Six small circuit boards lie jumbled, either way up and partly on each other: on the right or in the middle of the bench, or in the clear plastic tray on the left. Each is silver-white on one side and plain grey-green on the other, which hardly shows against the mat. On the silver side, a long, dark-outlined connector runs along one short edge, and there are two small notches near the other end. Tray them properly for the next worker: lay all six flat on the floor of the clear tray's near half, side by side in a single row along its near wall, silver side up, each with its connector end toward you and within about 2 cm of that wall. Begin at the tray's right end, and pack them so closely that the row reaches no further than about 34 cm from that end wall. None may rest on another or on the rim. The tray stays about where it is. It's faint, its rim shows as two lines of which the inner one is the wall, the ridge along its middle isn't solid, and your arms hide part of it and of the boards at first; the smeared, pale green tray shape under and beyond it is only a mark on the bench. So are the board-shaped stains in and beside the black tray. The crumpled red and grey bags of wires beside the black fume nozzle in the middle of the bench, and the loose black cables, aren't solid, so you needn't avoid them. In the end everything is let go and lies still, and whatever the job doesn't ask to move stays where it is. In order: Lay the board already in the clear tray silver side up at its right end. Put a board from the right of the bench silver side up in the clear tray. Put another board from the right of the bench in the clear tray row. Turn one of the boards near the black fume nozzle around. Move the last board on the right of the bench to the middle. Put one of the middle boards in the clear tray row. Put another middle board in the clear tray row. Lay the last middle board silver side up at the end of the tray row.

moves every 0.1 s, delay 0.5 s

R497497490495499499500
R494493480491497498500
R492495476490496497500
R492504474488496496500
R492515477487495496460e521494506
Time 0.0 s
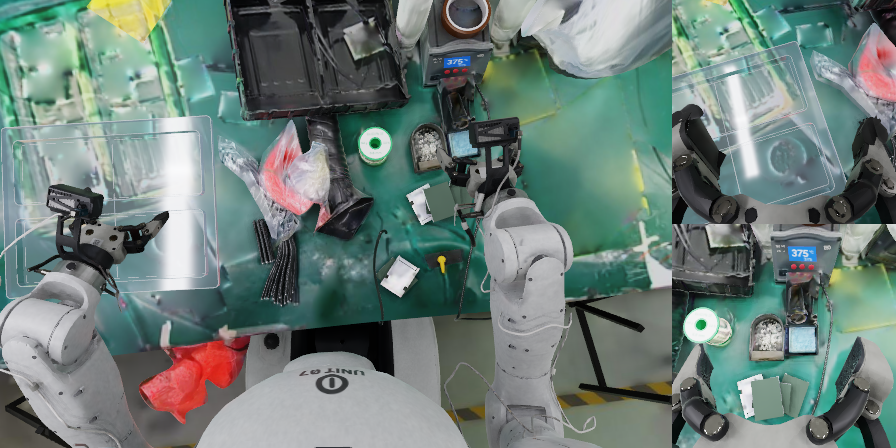C588 R556700293489562578599501513120e574689173 L407691267516563576598500479120e419677146

R494521481487495496460e525493508
R497528484486495495463
R496529487486495496482
R496530489486495497493e543481521
R499529490486495496500e546476525
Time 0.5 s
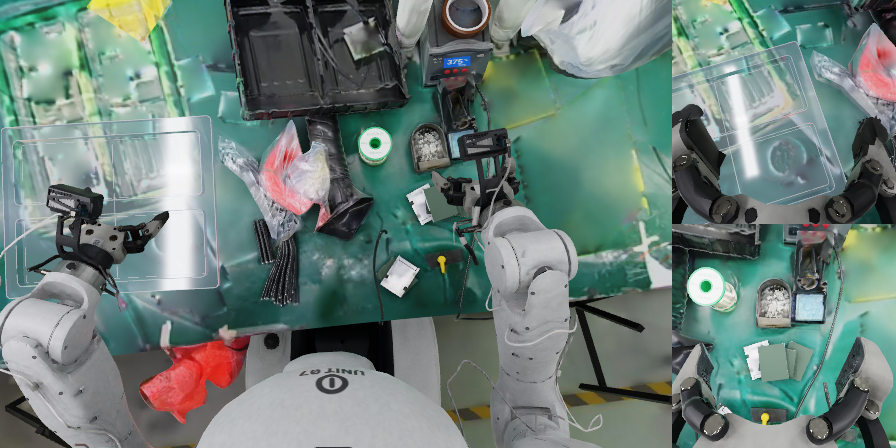C588 R553702280488578562598499519108e579688175 L407691267516563576598500479120e419677146

R502517495492497496500
R501514496494498496500
R499517494492497497500e515488516
R499517495492497498500e515487517
R501511499495498498500
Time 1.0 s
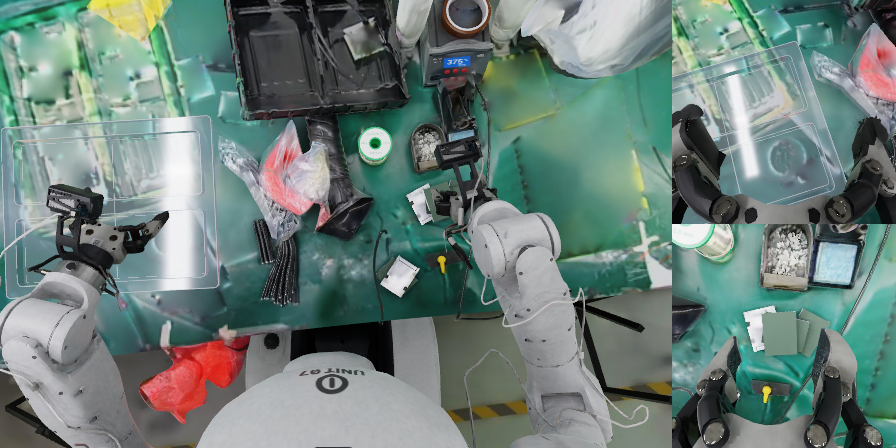C588 R551716273489590541596499527071e591683181 L407691267516563576598500479120e419677146

R500509499498499498500
R500509498e511491506
R499508499499499500500e514488508
R503507500
R501506500499500499500
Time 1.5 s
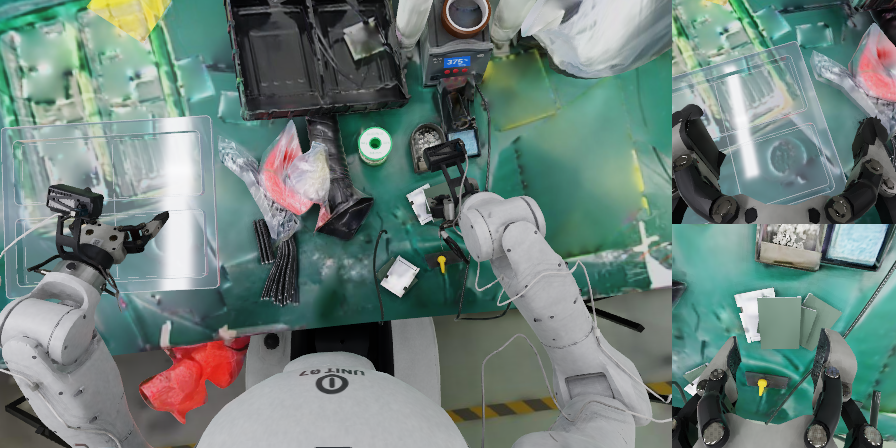C588 R551725270493596528595498532071e600676190 L407691267516563576598500479120e419677146

R500507499e508491507
R499506499e511488509
R502503500
hold
hold
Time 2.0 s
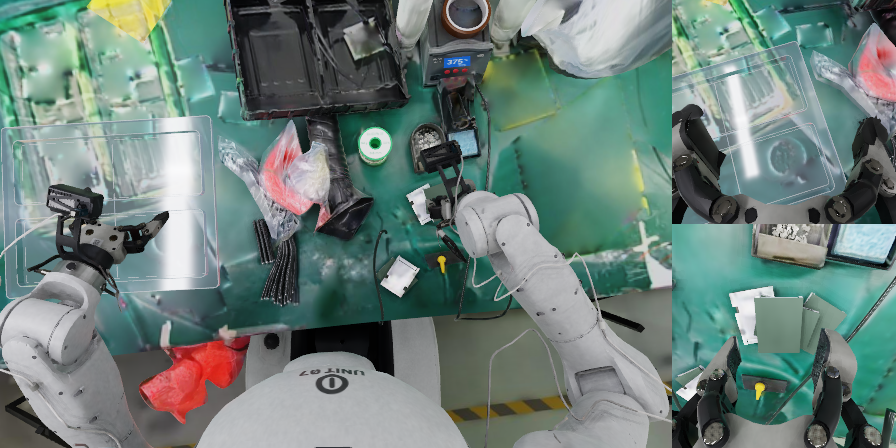C588 R551728269494596526595498533071e603674192 L407691267516563576598500479120e419677146

hold
hold
hold
R500503500
R500506500
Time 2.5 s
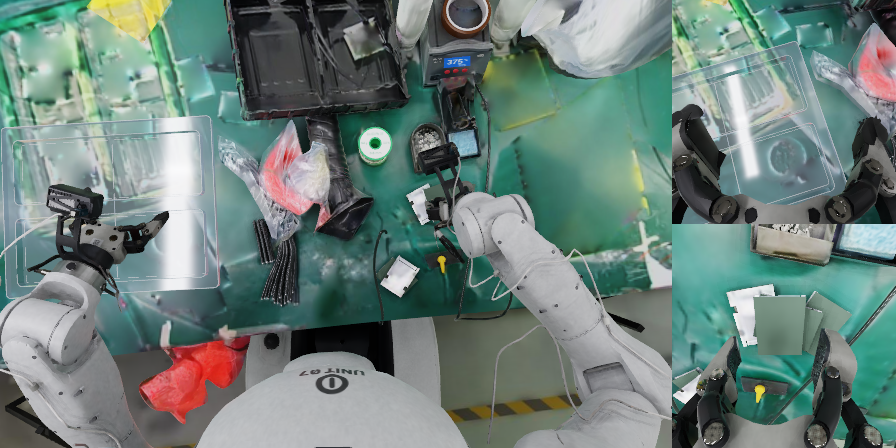C588 R551730269494597525595497532071e606671194 L407691267516563576598500479120e419677146

R500506499
R499506498e507492506
R499507498e508490507
R502505500
R500505500
R500506500
R499506499e503495505
R499507498e504494505
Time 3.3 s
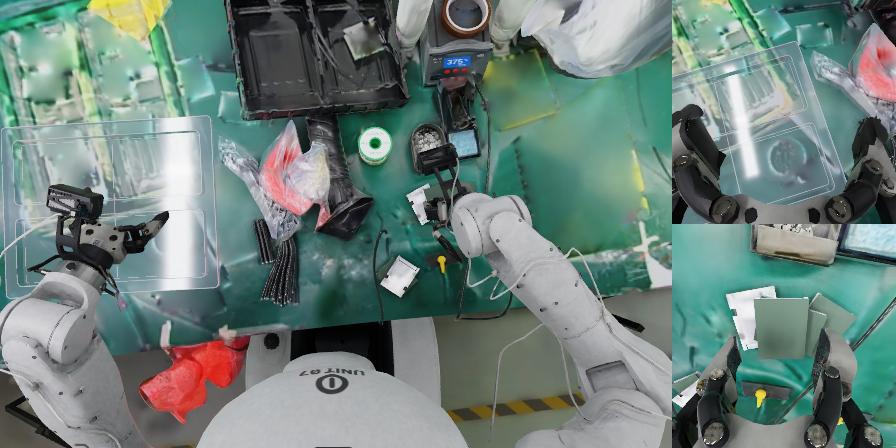C588 R551733269494597525595498532071e607670195 L407691267516563576598500479120e419677146

R501506500
R500505500
R500504500
R499504500
R499504499e502496504
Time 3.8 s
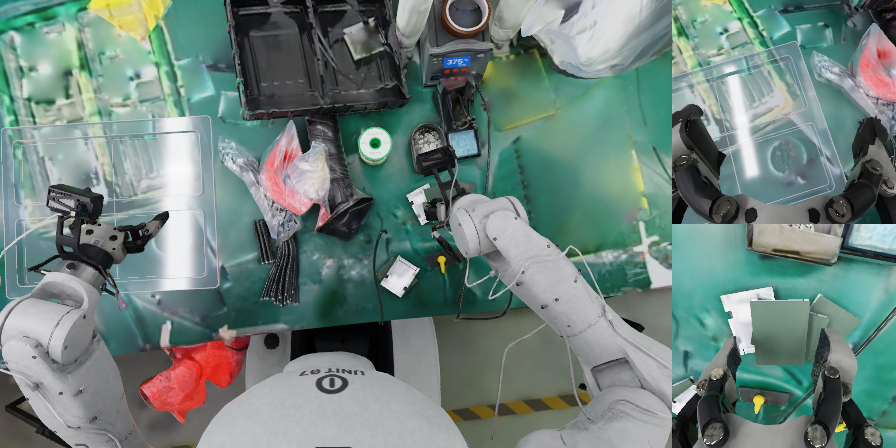C588 R551736268494597525595498532071e608668196 L407691267516563576598500479120e419677146

R498504498e503496505
R501503500
R500503500
R500503500
R499503500
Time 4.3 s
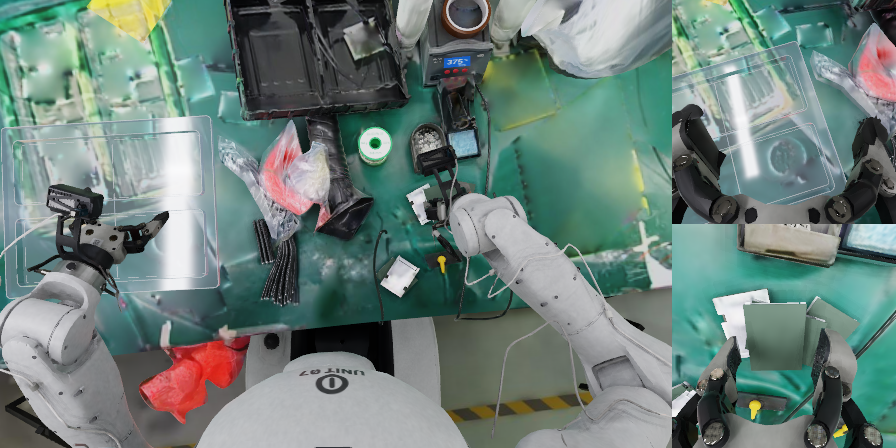C588 R551738268494597525595498532071e608667197 L407691267516563576598500479120e419677146

R498502499499500500460
R498501499499500500460
R499500500500500500460
R500500500500500500460
R500500500500500500460
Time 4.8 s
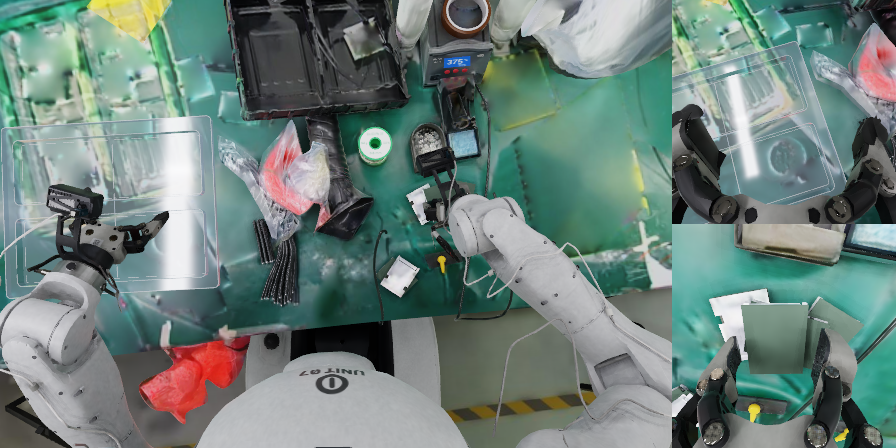C588 R552739269494597526595497532071e609666197 L407691267516563576598500479120e419677146

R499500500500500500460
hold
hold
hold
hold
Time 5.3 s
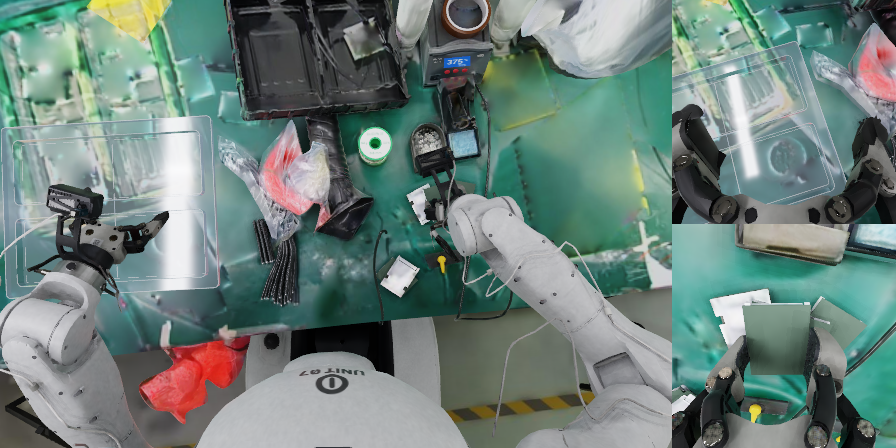C588 R551740268494597525595497532054e609666198 L407691267516563576598500479120e419677146

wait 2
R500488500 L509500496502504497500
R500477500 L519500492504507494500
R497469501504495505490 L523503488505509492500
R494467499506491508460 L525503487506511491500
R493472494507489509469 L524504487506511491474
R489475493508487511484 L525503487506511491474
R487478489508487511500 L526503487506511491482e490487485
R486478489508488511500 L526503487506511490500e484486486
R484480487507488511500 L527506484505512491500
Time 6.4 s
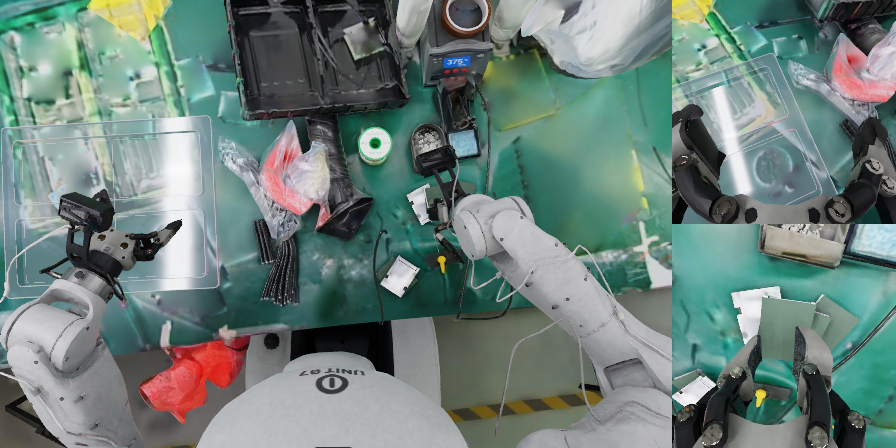C588 R549731268489596527593501537022e612663197 L416690264531554578594494467120e421675142

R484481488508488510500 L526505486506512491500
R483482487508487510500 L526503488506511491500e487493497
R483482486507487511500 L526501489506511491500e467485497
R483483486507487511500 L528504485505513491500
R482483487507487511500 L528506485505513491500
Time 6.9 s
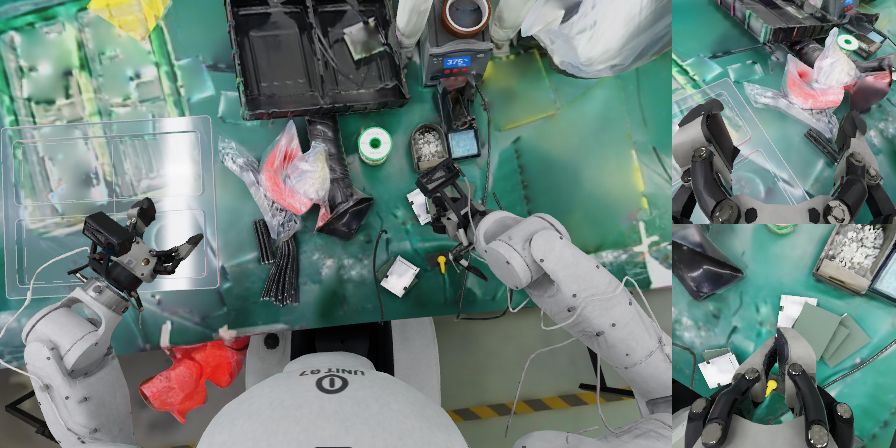C588 R542718264462586534580513558000e620653188 L430690259555536575583486446094e419671136

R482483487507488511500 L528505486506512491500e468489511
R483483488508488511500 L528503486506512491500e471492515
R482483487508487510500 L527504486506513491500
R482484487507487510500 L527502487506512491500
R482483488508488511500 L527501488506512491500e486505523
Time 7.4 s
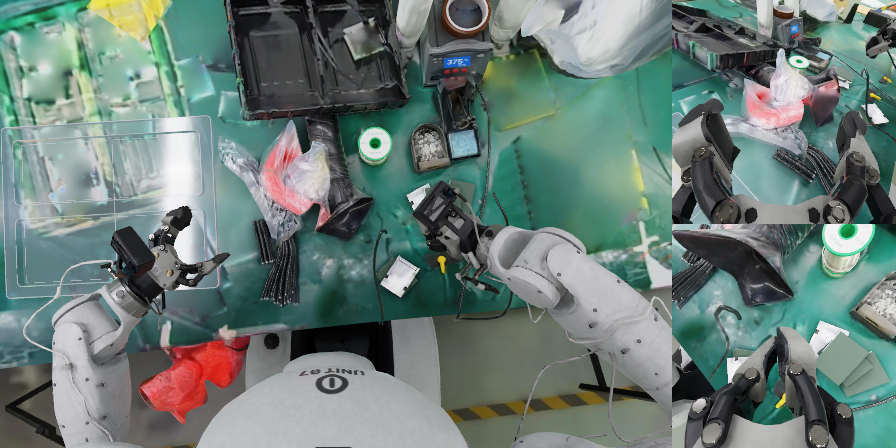C588 R531707257434568531558519580000e625643184 L445690253576514564565482426094e409667137

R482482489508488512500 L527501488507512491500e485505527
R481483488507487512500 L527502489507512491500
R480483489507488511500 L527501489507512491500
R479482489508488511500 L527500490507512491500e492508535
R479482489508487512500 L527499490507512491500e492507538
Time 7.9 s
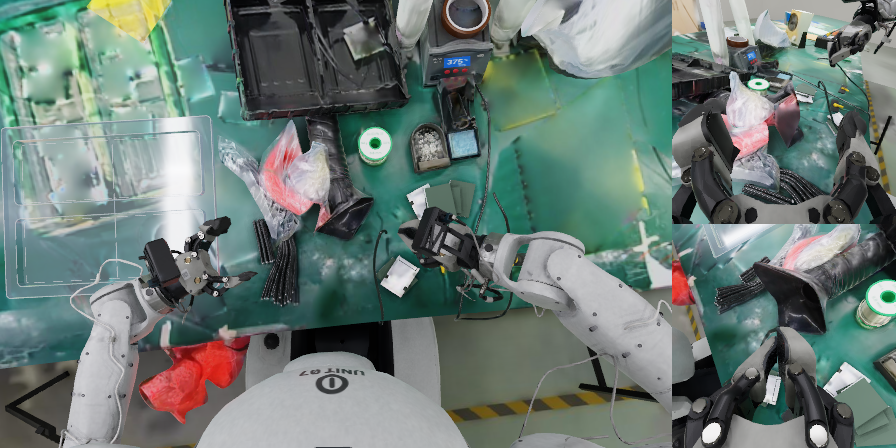C588 R522699251417551523536516592000e626642183 L458690246587495548547484413094e399666144

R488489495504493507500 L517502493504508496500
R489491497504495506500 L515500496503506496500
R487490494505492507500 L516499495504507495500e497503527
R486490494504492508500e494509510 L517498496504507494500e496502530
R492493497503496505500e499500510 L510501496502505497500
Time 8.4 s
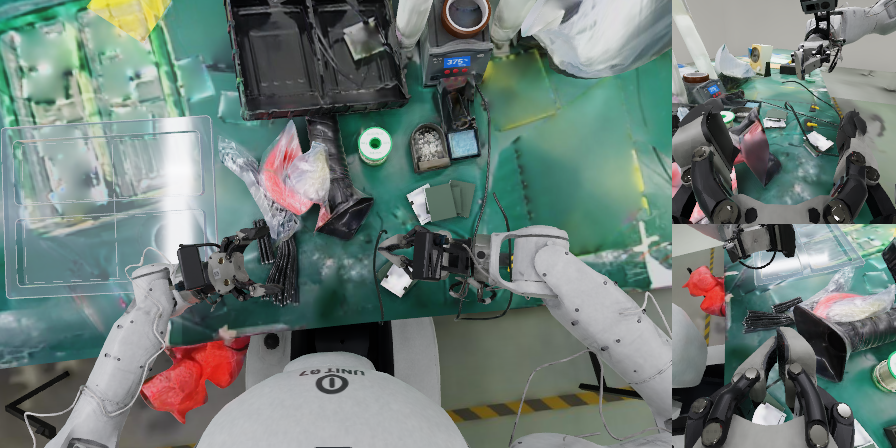C588 R512690244405530507510508599000e623649183 L472690241593474527525491404094e395670158

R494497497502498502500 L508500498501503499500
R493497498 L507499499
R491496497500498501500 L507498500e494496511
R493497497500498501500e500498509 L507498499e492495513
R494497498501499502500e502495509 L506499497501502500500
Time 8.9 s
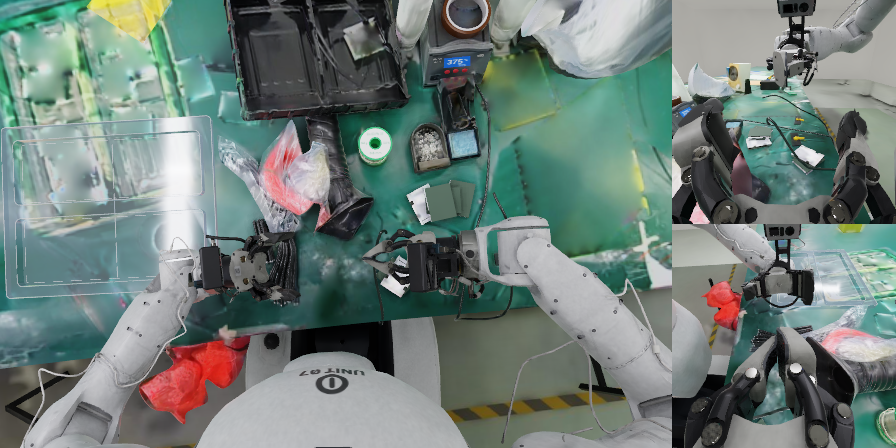C588 R506685241402518496497501600000e619657186 L480690238593465513513496401094e393672170

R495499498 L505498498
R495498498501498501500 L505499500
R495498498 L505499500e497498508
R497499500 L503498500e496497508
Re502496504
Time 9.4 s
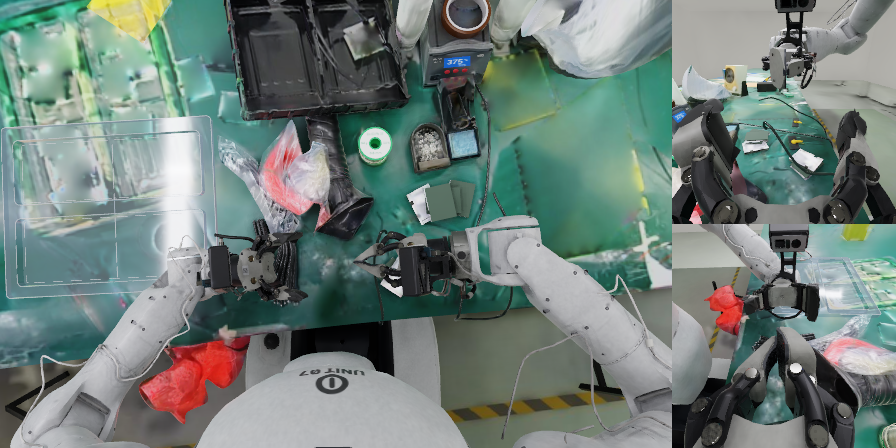C588 R502684240401515494494499600000e618657189 L483689237593464511510497401094e392671174

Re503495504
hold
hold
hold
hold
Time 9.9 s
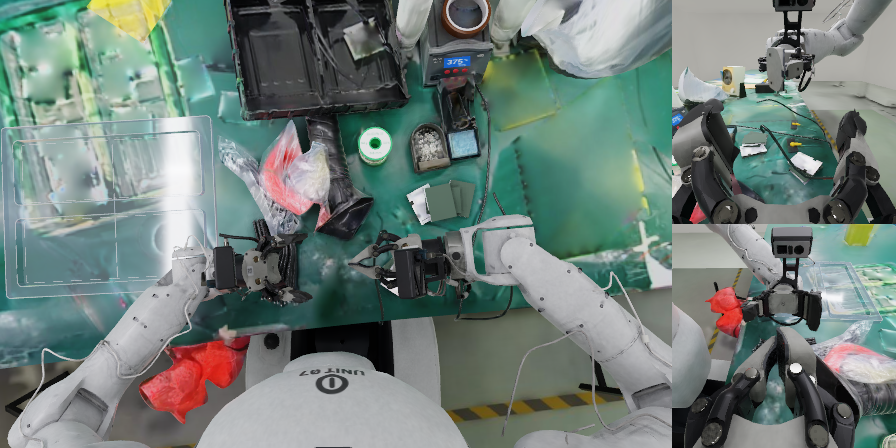C588 R500683239401514493492498600000e618657190 L485689237592463510510497401094e391671176

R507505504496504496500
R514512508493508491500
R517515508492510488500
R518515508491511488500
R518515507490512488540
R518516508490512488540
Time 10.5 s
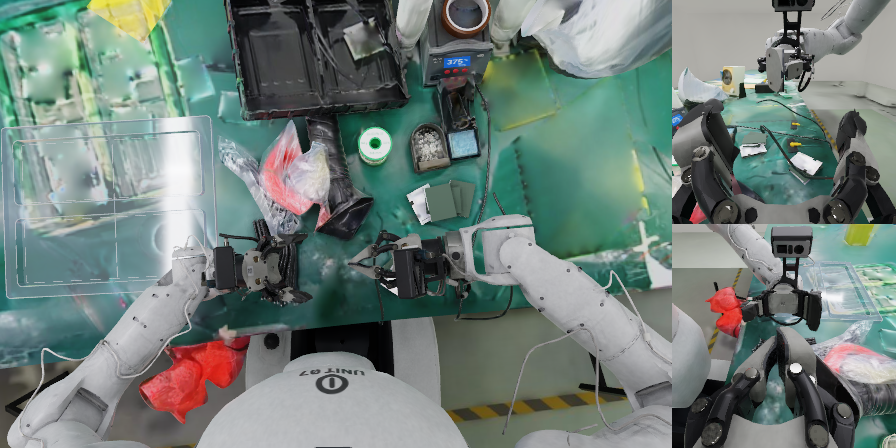C588 R501684240401516495495501600000e619654191 L485689237592463510510497401094e391671176

R518516507490511488540
R518516507490511488540
R517514508490511488528
R517514508491511488514
R517513509491511488500
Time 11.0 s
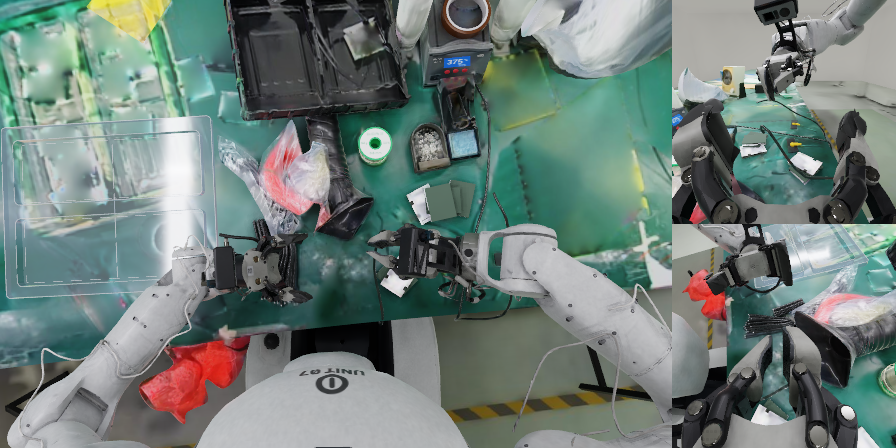C588 R511692246408539512519515597029e624646189 L485689237592463510510497401094e391671176

R517513509491511488500
R516512510491511488500
R516512510491511489500
R515512511491511489500
R516513511491511488500
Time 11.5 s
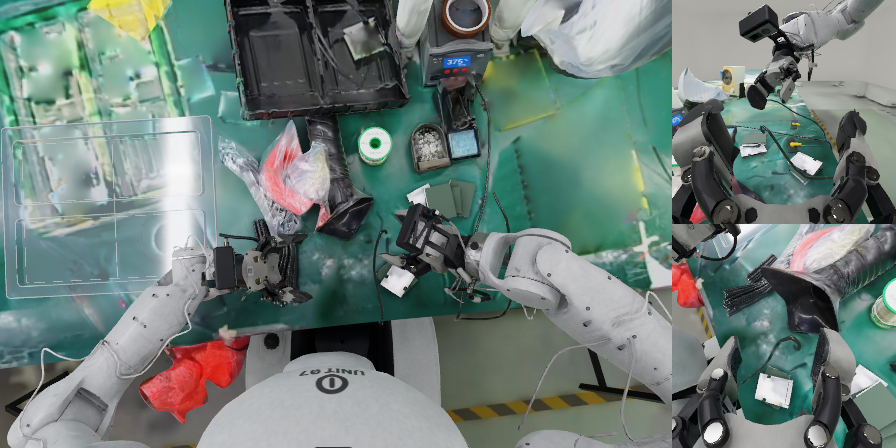C588 R520701250422560520542524588070e625642188 L485689237592463510510497401094e391671176

R515512510491511489500
R515513510491511489500
R516514511491511489500
R515514511491512489500
R516514510491512488500
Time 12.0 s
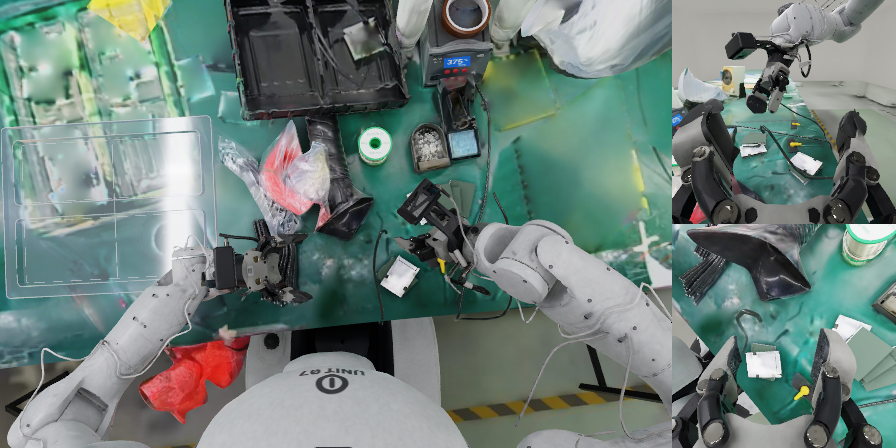C588 R531709256447582523567524570070e623646192 L485689237592463510510497401094e391671176

R515514509490511488500
R514515510490511489500
R514515511491511489500
R513515509491510489500
R511513508493509491500e491494526
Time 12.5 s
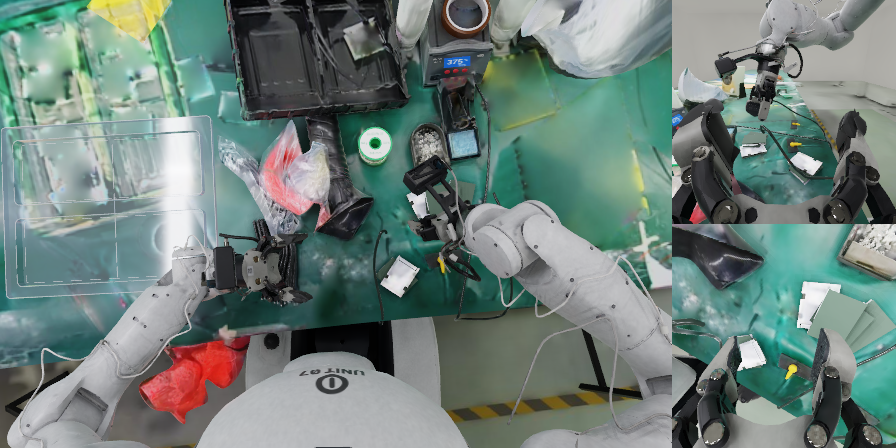C588 R539716260469593518584518551070e618652199 L485689237592463510510497401094e391671176

R508510506494507493500e494489523
R507508505497504495500
R503508503498502497500
R502508502
R502506501499501499500e500491509
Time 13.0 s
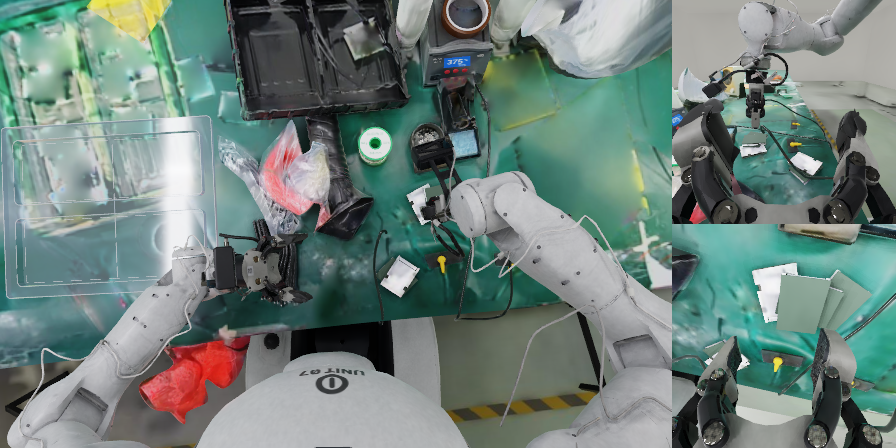C588 R547725265494600505596504529070e610657210 L485689237592463510510497401094e391671176

R502506501e501488509
R505505502499501498500
R503505502
R500504501499501499500
R499502500e500494505
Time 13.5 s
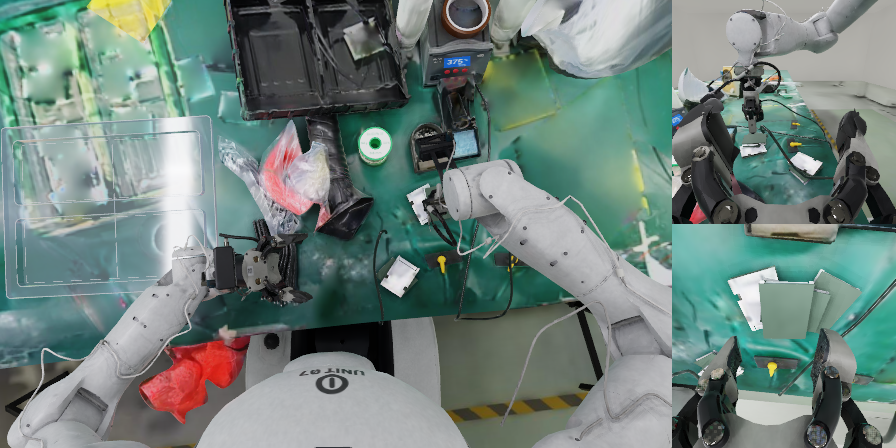C588 R549729267500600501597500524070e608654216 L485689237592463510510497401094e391671176

Re501494504
hold
hold
hold
R501503499
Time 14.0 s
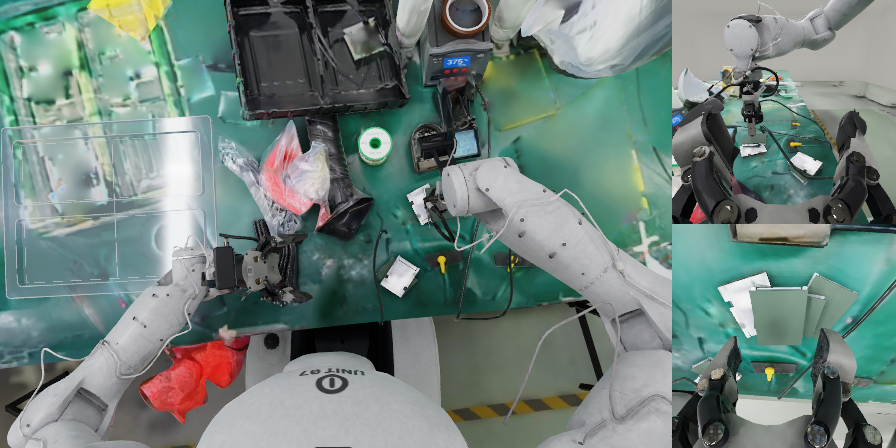C588 R551731267502600500598498522070e608652218 L485689237592463510510497401094e391671176

R501506500
R501508499
R499505498
R498505498e500494504
R499507498e500494505
R502506500
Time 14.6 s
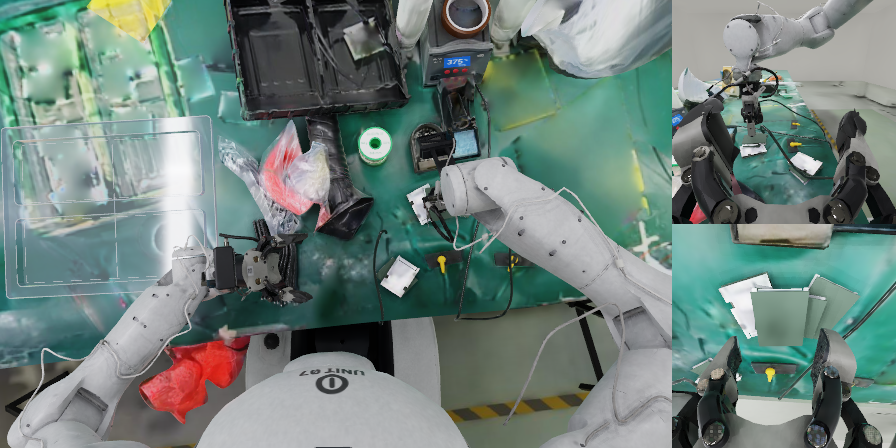C588 R551731268503600501598497522070e608651219 L485689237592463510510497401094e391671176

R501504500
R499504500
R498506499
R498508498
R498506497
